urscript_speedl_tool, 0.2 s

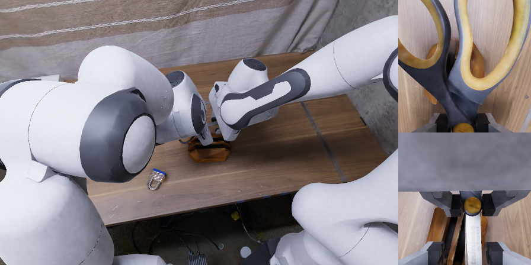R 62 742 523, -33 94 -7, -26 -2 97, 39. L 18 742 518, 31 94 12, -27 -4 96, 22. Camera 889, 0 84 55, 100 0 0

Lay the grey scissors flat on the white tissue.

speedl(in_tool([-0.002, -0.001, -0.001, 0.00, 0.00, 0.00]), a=5) # right
rq_move(90) # right
speedl(in_tool([-0.004, 0.001, -0.003, 0.00, 0.00, 0.00]), a=5) # left
rq_move(255) # left
